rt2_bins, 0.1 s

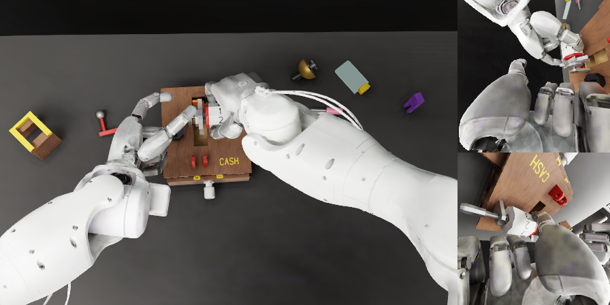R 551 -14 87, -4 25 -97, -99 8 6, 42, tips -52 -67 197, -49 -119 197, -23 -75 100, -5 -78 94, 15 -85 83. L 540 46 177, 44 -87 -21, 55 44 -71, 75, tips -52 57 199, -52 144 198, -17 77 102, 2 78 96, 21 80 84. Camera 260 -6 1026, 23 -3 -97, -11 -99 0

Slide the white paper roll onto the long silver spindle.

0 128 129 128 128 128 128 255 128 128 128 128 128 128 128 128 128 128 128 128 128 128 128 128 128 128 128 128 128 52 128 128 128 128 128 128 128 128 128 128 128 128 128 128 128
